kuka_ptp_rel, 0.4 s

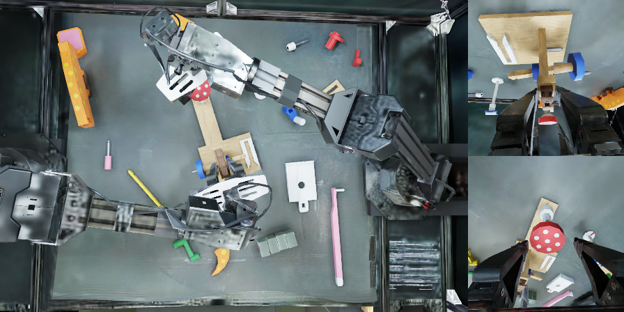R joints -22 46 -57 0 100 27, 200 44 150, 0 -1 -100, 68 -74 1, 63. L joints -9 35 -23 27 90 60, 28 -8 114, 49 13 -86, -30 95 -2, 22. Camera 10 10 846, 5 -6 -100, 1 -100 6

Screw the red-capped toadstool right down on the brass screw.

R: PTP_REL {A1 0.27, A2 0.16, A3 -0.34, A4 -0.11, A5 0.57, A6 -42.09}
R: GRIP(63.2)
L: PTP_REL {A1 0.00, A2 -0.05, A3 0.08, A4 0.00, A5 -0.03, A6 -0.02}
L: GRIP(0.0)
